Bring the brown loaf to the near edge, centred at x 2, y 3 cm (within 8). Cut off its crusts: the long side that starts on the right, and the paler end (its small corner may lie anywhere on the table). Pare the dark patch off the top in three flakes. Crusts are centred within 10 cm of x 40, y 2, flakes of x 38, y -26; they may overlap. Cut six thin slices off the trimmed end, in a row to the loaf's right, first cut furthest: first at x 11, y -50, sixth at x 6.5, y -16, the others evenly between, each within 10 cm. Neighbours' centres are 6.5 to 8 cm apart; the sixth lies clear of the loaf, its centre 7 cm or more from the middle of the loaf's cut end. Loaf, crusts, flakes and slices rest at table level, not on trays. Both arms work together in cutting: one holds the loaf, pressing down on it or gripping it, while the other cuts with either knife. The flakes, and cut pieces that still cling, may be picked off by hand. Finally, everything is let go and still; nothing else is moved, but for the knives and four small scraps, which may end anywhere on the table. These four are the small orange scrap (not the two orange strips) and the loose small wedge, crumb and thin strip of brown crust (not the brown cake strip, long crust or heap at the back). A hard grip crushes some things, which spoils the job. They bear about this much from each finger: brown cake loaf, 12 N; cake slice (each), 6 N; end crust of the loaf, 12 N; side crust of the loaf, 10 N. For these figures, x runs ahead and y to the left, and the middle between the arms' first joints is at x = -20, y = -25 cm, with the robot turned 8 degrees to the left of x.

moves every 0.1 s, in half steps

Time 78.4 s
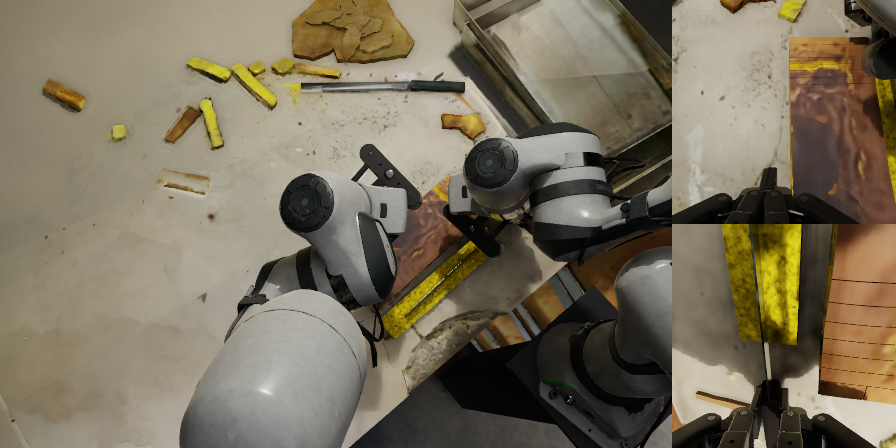C572 R586732328540591511438518576017e629578294 L519717323532591526564500423000e482585218

R510486524506498492490
R508488524507498493490
R506490523506500494490
R505492521505500496490
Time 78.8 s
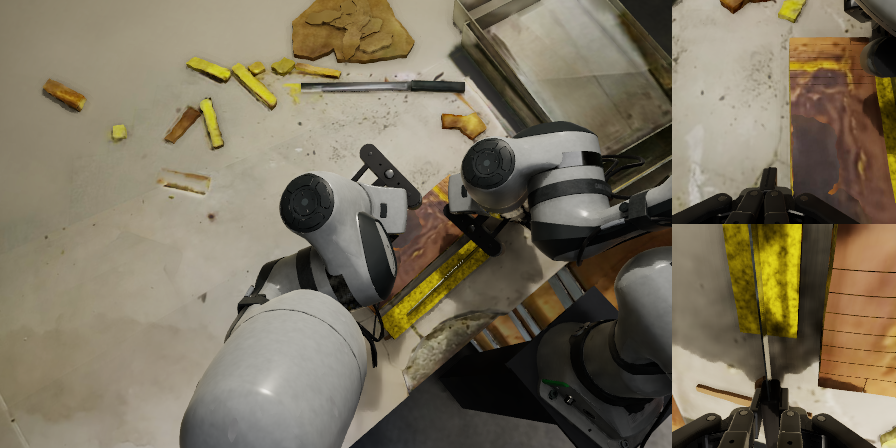C572 R587731329542590512438519576017e628578293 L519717323532591526564500423000e482585218

R503494517
R501496510
hold
hold
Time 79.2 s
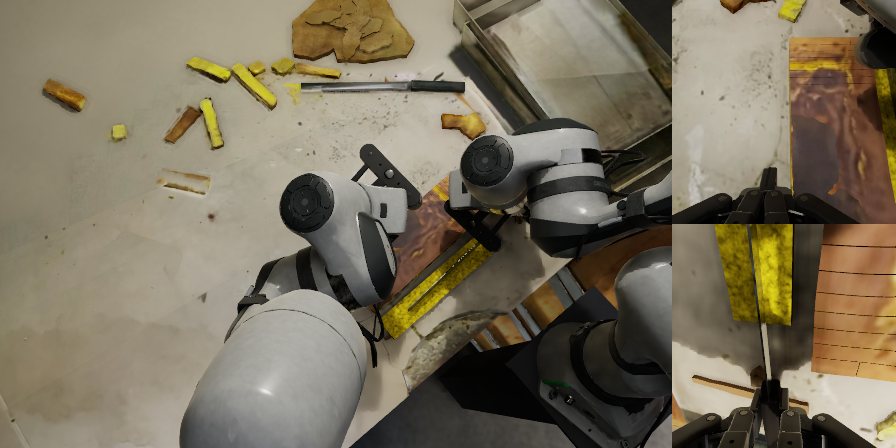C572 R588730331544589513439519577017e627577293 L519717323532591526564500423000e482585218

R497502498
R497502498
R498502496
R498502496
R498502496
R498502496
R498502496
R492502509504502505490
R485502519507502507490
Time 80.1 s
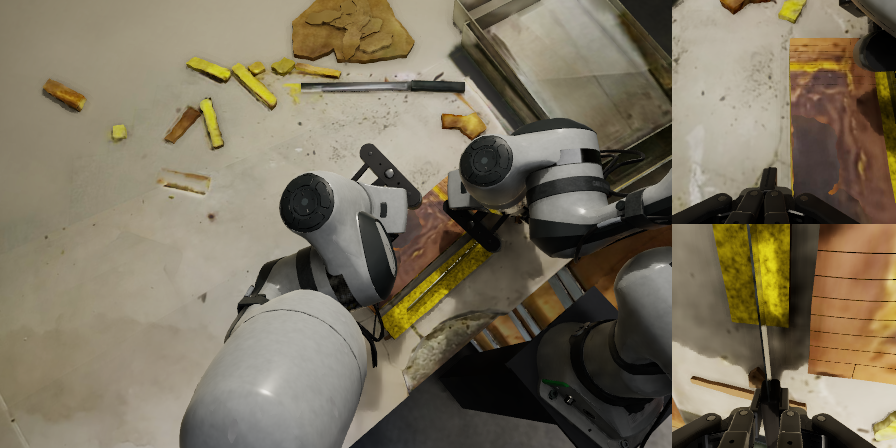C572 R587730331543589514438518576017e627577293 L519717323532591526564500423000e482585218

R481502528509504511490
R480500540514506512490
R487500534513506509490
R493500529513504506490
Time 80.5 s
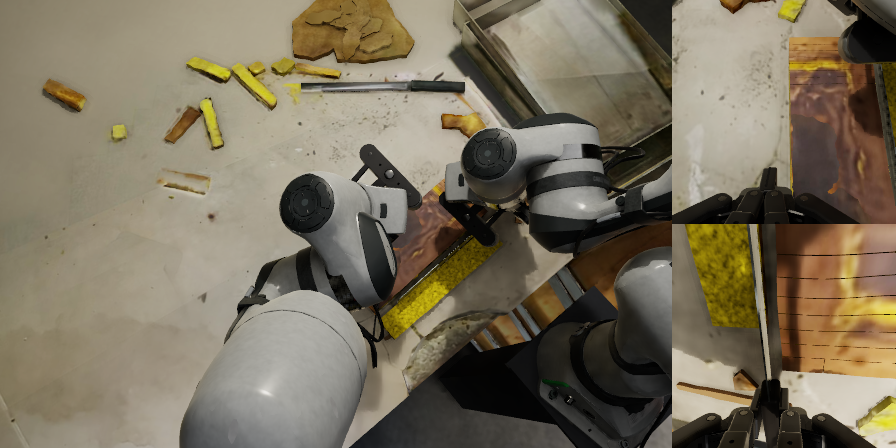C572 R584730334539591514440513579017e627577293 L519717323532591526564500423000e482585218

R498500521509500504490
R501502517509500501490
R502506516509500501490
R503512517510500499490
